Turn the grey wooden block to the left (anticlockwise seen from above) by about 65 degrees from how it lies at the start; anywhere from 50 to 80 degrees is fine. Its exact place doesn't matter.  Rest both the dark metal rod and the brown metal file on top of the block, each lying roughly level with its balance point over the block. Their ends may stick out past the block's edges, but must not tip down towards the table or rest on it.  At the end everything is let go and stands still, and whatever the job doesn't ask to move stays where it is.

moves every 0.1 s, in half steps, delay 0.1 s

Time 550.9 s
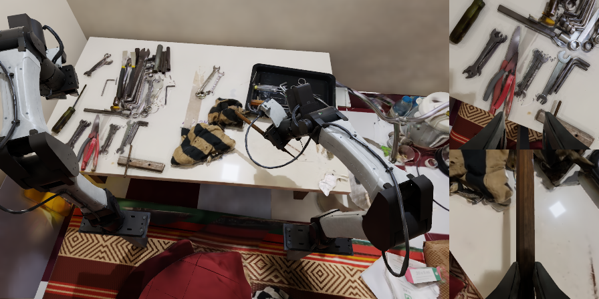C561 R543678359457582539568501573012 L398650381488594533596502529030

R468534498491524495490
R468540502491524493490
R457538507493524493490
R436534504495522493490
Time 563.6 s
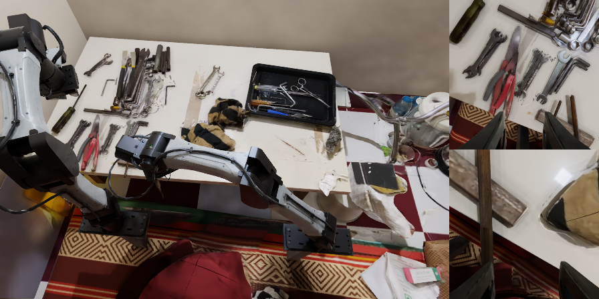C561 R461696340489592537589492546049 L398650381488594533596502529030

R481374510520500530500
R481374510520500530500
R485382512519500526500
R489402507515500520500
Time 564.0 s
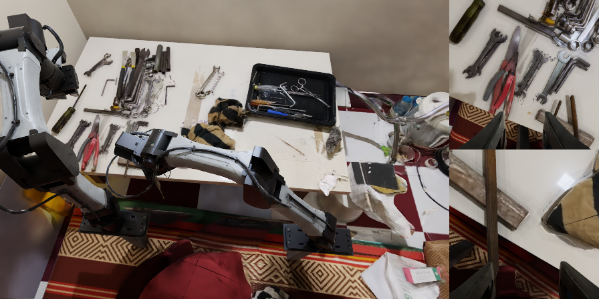C561 R461690341485591540589495545049 L398650381488594533596502529030

R490430503510500515500
R494462499505500509500
R498486496
hold
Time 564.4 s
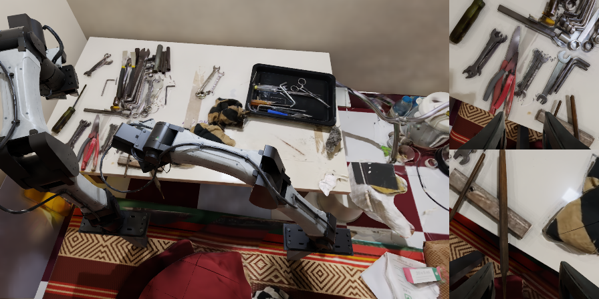C561 R459680342478587545589499545049 L398650381488594533596502529030

R500504498
R500504500
R500504500
hold
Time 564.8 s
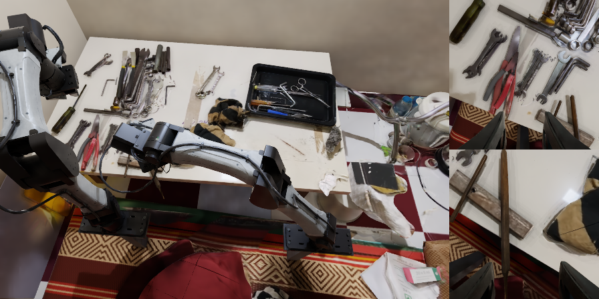C561 R459680342478586545589500545049 L398650381488594533596502529030

R500504500
R500504500
hold
hold
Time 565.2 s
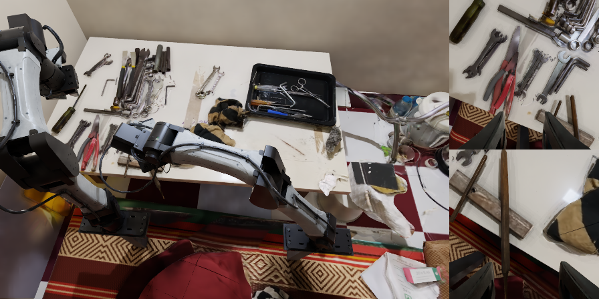C561 R459680342478586545589500545049 L398650381488594533596502529030

hold
hold
R500504500
hold
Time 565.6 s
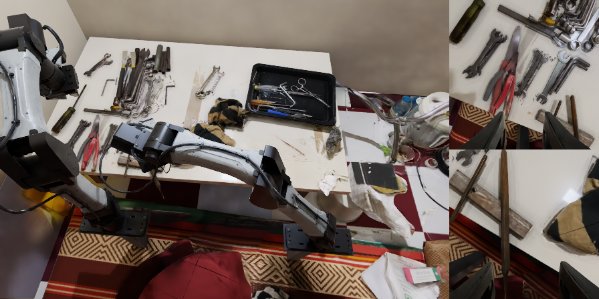C561 R459680342478586545589500545049 L398650381488594533596502529030

done
